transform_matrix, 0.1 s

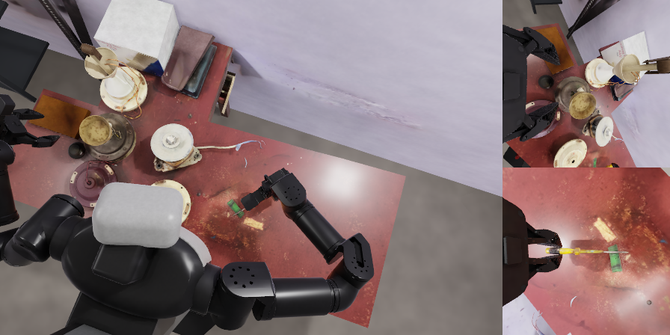R 326 -243 43, 1 0 -100, 61 79 1, 19. L 269 546 229, 48 -28 -83, -50 -87 1, 92. Camera 135 -220 1307, 20 7 -98, 33 -95 0
right matrix: -0.790 0.614 0.013 0.326 0.614 0.790 -0.002 -0.243 -0.011 0.007 -1.000 0.043; gripper: 0.019
left matrix: 0.720 -0.499 0.483 0.269 -0.410 -0.867 -0.283 0.546 0.560 0.006 -0.828 0.229; gripper: 0.092

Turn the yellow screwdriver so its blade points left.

right matrix: -0.502 0.865 0.003 0.313 0.865 0.502 0.001 -0.260 -0.001 0.002 -1.000 0.043; gripper: 0.000
